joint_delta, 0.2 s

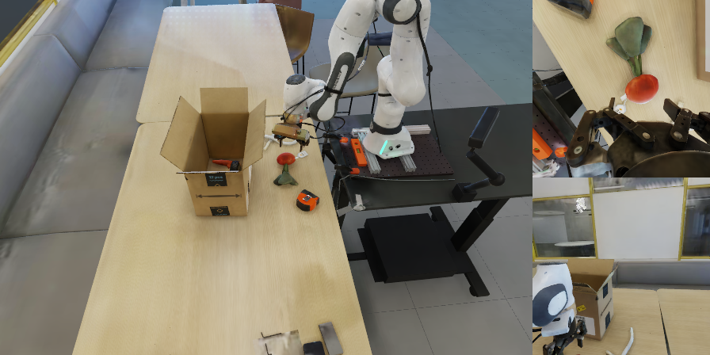R joints 7 7 -2 -155 1 162 116, 406 30 100, 0 1 -100, 92 -39 0, 88. Camera 578 1097 1104, -4 -67 -74, -100 6 0

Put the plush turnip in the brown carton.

R502540496532493509514501
